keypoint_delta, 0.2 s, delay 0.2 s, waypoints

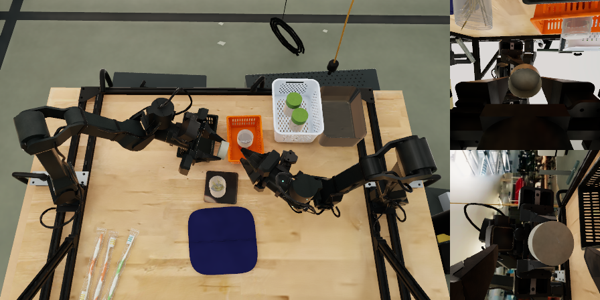R 47 855 342, -77 0 64, 1 100 1, 69. L -20 874 371, 94 22 -25, 25 2 97, 48. Camera 1023, 0 92 39, 100 1 0

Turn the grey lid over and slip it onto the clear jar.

R498500501501496500500505498 L509512489502448483505450504
